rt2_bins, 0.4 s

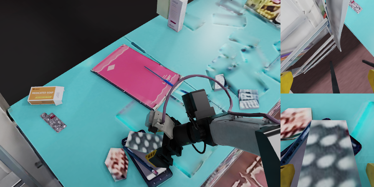R 408 -90 21, 15 76 -63, 96 -25 -8, 90. L 273 351 307, 43 -1 -90, -1 -100 1, 94. Camera 68 -33 698, 61 -4 -79, -7 -100 0

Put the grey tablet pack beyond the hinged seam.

0 128 127 128 128 129 127 55 128 128 128 128 128 128 0
